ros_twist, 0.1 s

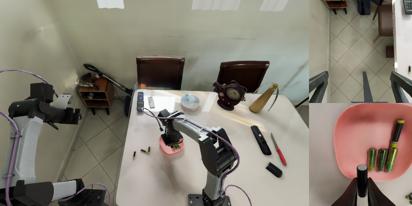R 274 -130 72, -2 -2 -100, 47 -89 1, 13. L 277 356 305, 48 1 -88, -1 -100 -2, 90. Camera -109 -49 885, 64 2 -76, 4 -100 0

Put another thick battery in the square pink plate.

right_twist: {linear: {x: -0.001, y: 0.004, z: -0.030}, angular: {x: -0.01, y: 0.00, z: 0.03}}
right_gripper: {position: 0.008}
left_twist: {linear: {x: 0.000, y: 0.000, z: 0.000}, angular: {x: 0.00, y: 0.00, z: 0.00}}
left_gripper: {position: 0.090}
